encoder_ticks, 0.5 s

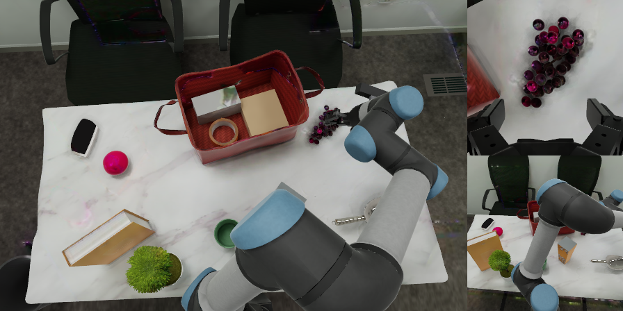R joints -230 -64 96 -120 -74 -30, 548 -341 115, 20 20 -96, -32 -91 -25, 78. Camera 205 34 1104, 28 -4 -96, -12 -99 1
-571,1317,3135,687,1206,1706,78

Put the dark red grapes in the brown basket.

-557,1364,3158,614,1205,1720,78
